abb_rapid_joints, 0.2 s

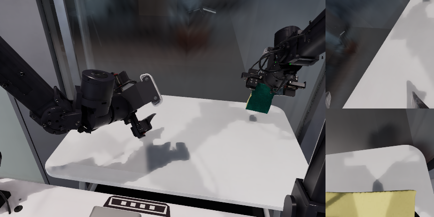R joints -1 99 63 -11 -2 6, 456 -310 128, 65 1 -76, -9 -99 -8, 61. L joints -56 85 24 47 -32 42, 289 32 158, 87 -40 -29, -48 -53 -70, 87. Camera -233 -99 492, 82 13 -56, 16 -99 1
T_ROB_R: MoveAbsJ [-1.1,98.6,63.2,-11.4,-2.0,5.7], vmax, fine, tool0;
T_ROB_R: g_MoveTo 61.4;
T_ROB_L: MoveAbsJ [-55.5,85.3,23.9,47.2,-32.3,42.2], vmax, fine, tool0;
T_ROB_L: g_MoveTo 86.6;

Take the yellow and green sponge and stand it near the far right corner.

T_ROB_R: MoveAbsJ [-2.5,102.9,59.0,0.0,0.1,0.1], vmax, fine, tool0;
T_ROB_R: g_MoveTo 20.3;
T_ROB_L: MoveAbsJ [-55.5,85.3,23.9,47.1,-32.3,42.2], vmax, fine, tool0;
T_ROB_L: g_MoveTo 87.7;
